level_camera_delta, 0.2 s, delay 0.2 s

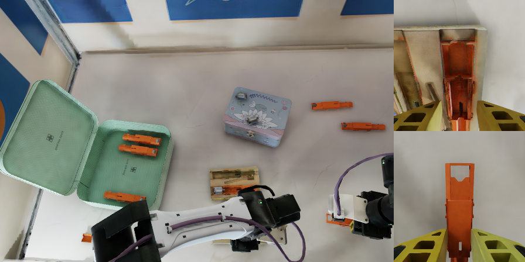R 309 795 143, -20 98 3, 18 1 98, 18. L 36 825 119, -6 100 -1, -3 -1 -100, 29. Camera 856, -8 89 46, 100 10 0

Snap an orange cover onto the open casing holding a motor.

R500500500500500500485 L487463499500492503512
